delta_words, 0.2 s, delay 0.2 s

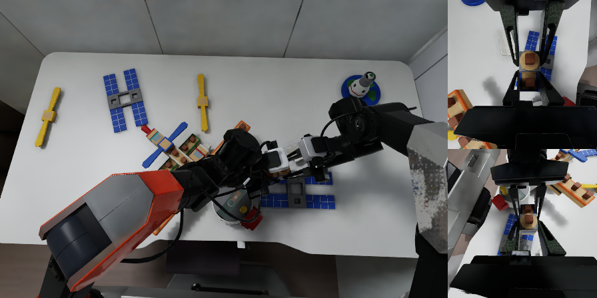R 146 587 147, -79 59 -18, -21 3 98, 31. L 123 609 141, 76 63 15, 21 -1 -98, 31. Camera 690, 0 95 32, 100 0 0

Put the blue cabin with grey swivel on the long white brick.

R right 0 tipaway 0 open 14 L right 1 up 1 close 31
